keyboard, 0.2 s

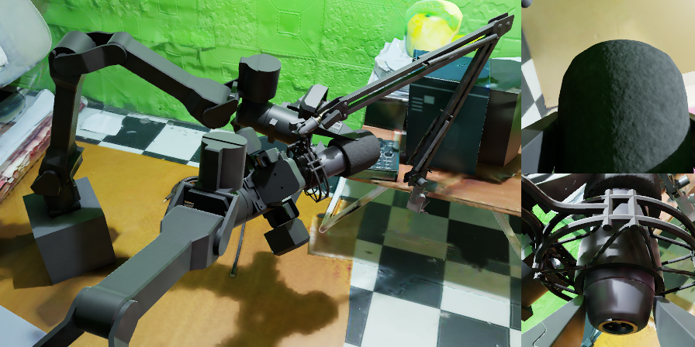R 45 545 630, 59 32 74, 46 62 -63, 35. L 146 542 702, 90 14 -41, 5 -97 -23, 60. Camera 927, 0 64 76, 100 0 0

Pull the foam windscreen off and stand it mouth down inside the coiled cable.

R> x4 L> d1 x6
